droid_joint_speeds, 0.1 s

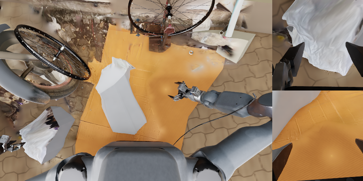R joints -142 -36 45 98 71 24 -7, 413 -219 232, 37 62 -70, 87 -49 3, 101. L joints 139 -24 -73 -50 -38 6 58, 45 804 226, 21 -4 -98, -15 -99 1, 66. Camera 153 0 1319, 22 2 -97, 1 -100 -2

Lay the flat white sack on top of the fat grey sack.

[0.00, 0.00, 0.00, 0.00, 0.00, 0.00, 0.00, 0.00, 0.00, 0.00, 0.00, 0.00, 0.00, 0.00, 0.00, 0.35]
